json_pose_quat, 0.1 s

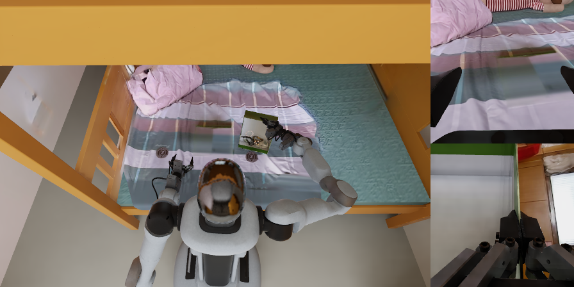R 662 -227 291, 71 69 -13, 22 -5 97, 2. L 423 220 222, 96 -13 -25, -14 -99 0, 98. Camera -198 4 1446, 50 3 -86, 5 -100 0
{"right": {"position": [0.662, -0.227, 0.291], "rotation": [0.199, 0.355, 0.661, 0.630], "gripper": 0.002}, "left": {"position": [0.423, 0.220, 0.222], "rotation": [0.041, 0.787, -0.056, 0.613], "gripper": 0.098}}

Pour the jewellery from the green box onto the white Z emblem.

{"right": {"position": [0.644, -0.221, 0.287], "rotation": [0.216, 0.339, 0.661, 0.633], "gripper": 0.000}}
